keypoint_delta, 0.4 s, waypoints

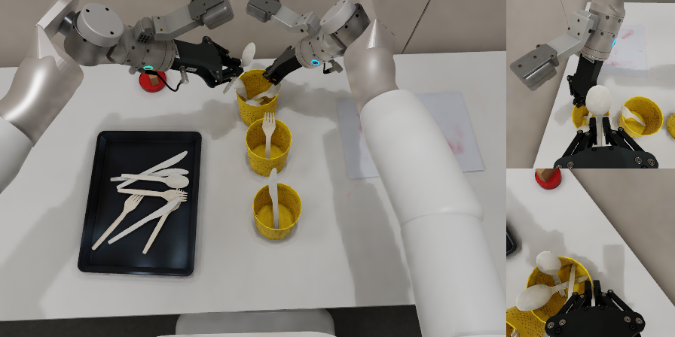R 31 747 522, -47 84 26, 50 2 86, 4. L -31 627 451, 76 60 24, 26 5 -96, 10. Camera 852, 0 93 38, 100 0 0

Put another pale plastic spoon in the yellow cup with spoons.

R500500500502500504498500496 L514563523525449515530450496
